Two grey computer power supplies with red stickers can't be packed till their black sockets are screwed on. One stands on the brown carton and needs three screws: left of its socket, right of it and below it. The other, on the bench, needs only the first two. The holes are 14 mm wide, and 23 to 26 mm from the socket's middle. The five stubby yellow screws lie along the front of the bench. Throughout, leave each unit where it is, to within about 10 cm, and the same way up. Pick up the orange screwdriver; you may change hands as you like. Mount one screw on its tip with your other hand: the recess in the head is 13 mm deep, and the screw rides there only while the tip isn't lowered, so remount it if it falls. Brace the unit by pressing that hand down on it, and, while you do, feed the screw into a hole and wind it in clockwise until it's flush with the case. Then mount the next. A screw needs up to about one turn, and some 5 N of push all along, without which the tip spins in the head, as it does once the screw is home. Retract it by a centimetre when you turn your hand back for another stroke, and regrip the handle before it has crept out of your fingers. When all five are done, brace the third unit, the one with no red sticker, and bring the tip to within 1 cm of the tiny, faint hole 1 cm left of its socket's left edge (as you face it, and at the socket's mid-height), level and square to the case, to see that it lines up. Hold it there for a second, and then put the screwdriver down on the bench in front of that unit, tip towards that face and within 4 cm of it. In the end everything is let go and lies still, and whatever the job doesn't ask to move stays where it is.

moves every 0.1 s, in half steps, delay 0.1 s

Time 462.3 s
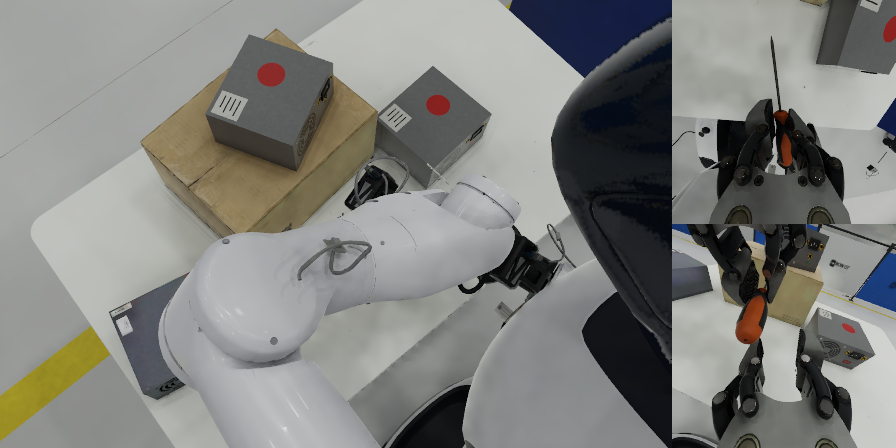C569 R546735336418508556552473581042e652684263 L531728337493593537559474576017e480625279

R486500501493496499460 L451510446496510505490
R482498503493496499471 L448514441495510506490
R487496503497498500491 L464508459496506505490e484478482
R476498501490494500500 L464508459497506503490e484478482
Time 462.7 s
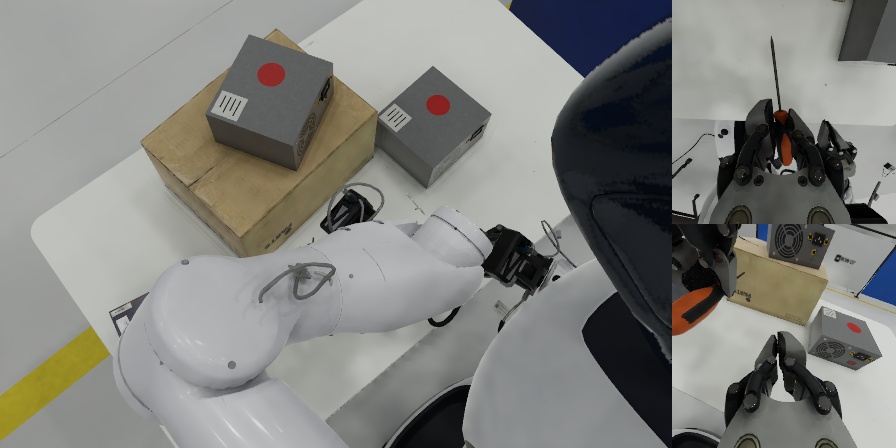C569 R544736337417511554551476583000e651685263 L522730327492593535565478573017e474622273

R460498501481490497500 L454508452498510506490
R452492504481490497500 L446514440495510506490
R466492503489492501500 L465508458496506505490
R465492505487492500500 L463508457496504505490
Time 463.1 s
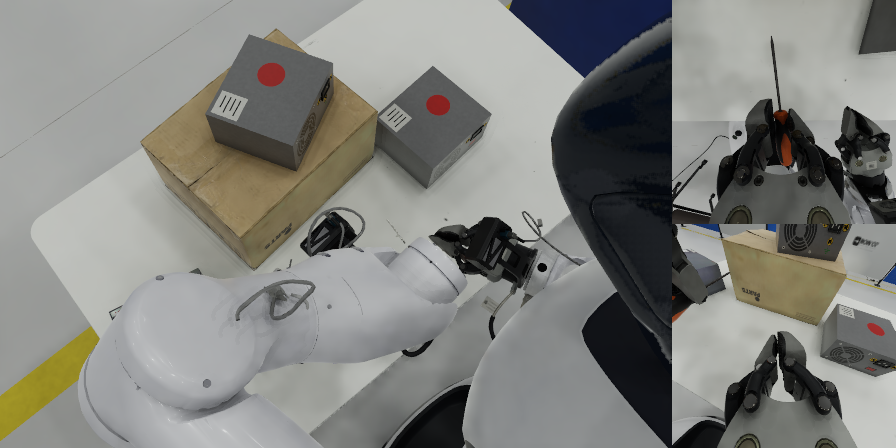C569 R537736337414519548546484588000e649688265 L515732318492594534570481569017e470618269

R456498503480490496500 L456510450498510506490
R448490506480490499500 L449514439496510505490
R462490505489492501500 L465508458497504503490
R462492505487492500500 L463508457496504505490
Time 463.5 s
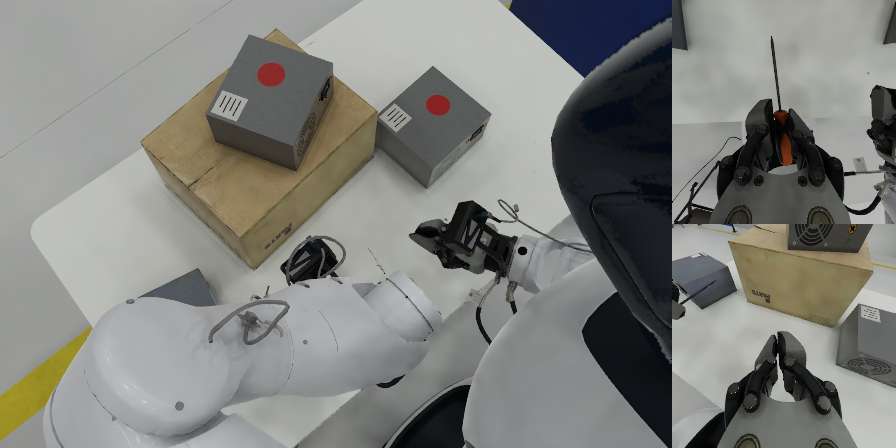C569 R529736337412527539540495592000e645692269 L507734309491594534575484565017e465616263

R452498502480490496500 L457510451496510505490
R444490505478488498500 L449514439495508506490
R441488505477488499500 L448512441495508506490
R441492508476488498500 L449512439496510505490
